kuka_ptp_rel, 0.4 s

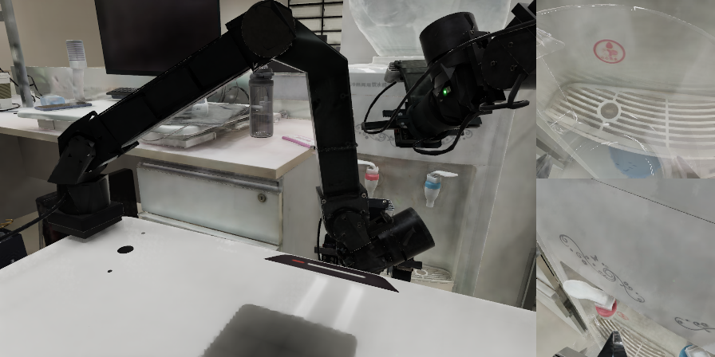R joints 45 81 30 20 13 7, 299 -62 96, 74 43 -51, 50 -87 0, 0. L joints -66 148 69 21 -56 -54, 295 -30 -128, 84 9 -53, 11 -99 -1, 73. Camera -304 -110 230, 86 40 -33, 42 -91 0

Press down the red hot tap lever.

L: PTP_REL {A1 -0.01, A2 -0.03, A3 0.13, A4 -0.28, A5 0.06, A6 -0.03}
L: GRIP(31.6)
